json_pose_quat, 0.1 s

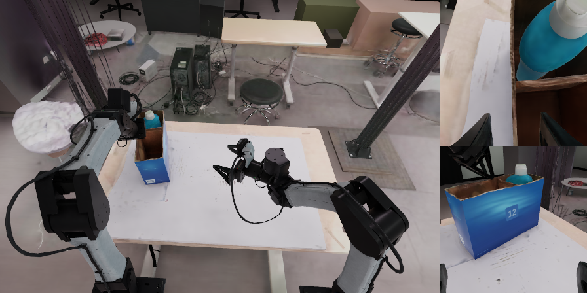R 380 44 178, 45 89 -9, 89 -46 -1, 98. L 469 371 185, 58 12 -81, 20 -98 0, 37. Camera -90 50 796, 64 1 -77, 4 -100 2
{"right": {"position": [0.380, 0.044, 0.178], "rotation": [0.355, -0.633, -0.382, -0.572], "gripper": 0.098}, "left": {"position": [0.469, 0.371, 0.185], "rotation": [0.031, -0.946, -0.096, -0.308], "gripper": 0.037}}

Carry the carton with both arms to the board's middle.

{"left": {"position": [0.469, 0.372, 0.175], "rotation": [0.031, -0.945, -0.098, -0.309], "gripper": 0.035}}
